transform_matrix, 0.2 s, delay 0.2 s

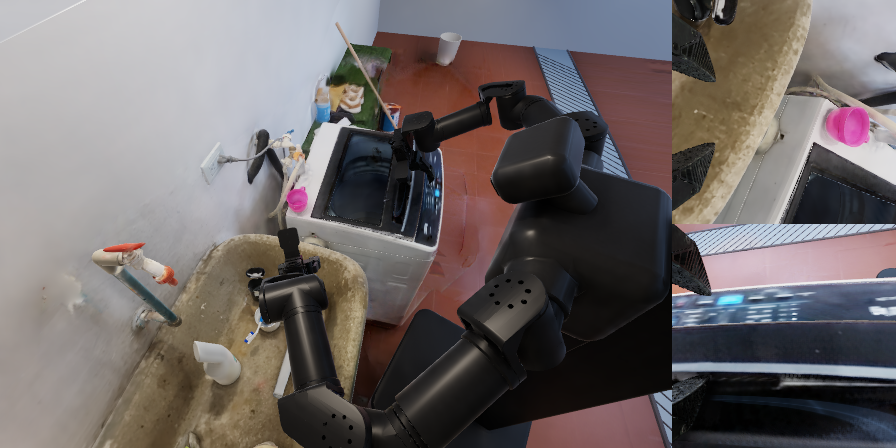R 356 -421 102, -38 -27 -88, 86 25 -45, 75. L 511 165 175, 44 -51 -73, -70 -71 7, 60. Camera 145 520 1018, 33 -51 -79, -83 -55 0
right matrix: -0.342 0.858 -0.383 0.356 0.929 0.248 -0.275 -0.421 -0.141 -0.450 -0.882 0.102; gripper: 0.075
left matrix: 0.559 -0.700 0.444 0.511 -0.481 -0.710 -0.514 0.165 0.675 0.074 -0.734 0.175; gripper: 0.060

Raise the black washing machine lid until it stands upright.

right matrix: -0.338 0.829 -0.445 0.351 0.931 0.226 -0.287 -0.423 -0.137 -0.511 -0.848 0.151; gripper: 0.073
left matrix: 0.389 -0.789 0.475 0.432 -0.401 -0.610 -0.684 0.070 0.829 0.075 -0.554 0.180; gripper: 0.033
